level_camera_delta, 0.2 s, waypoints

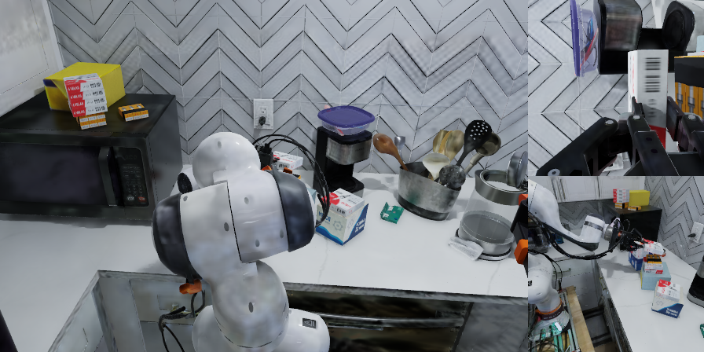R 34 580 1043, 64 23 74, -12 97 -20, 24. Camera 835, 0 51 86, 100 -1 0

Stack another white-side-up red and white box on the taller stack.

R500496493498499500476
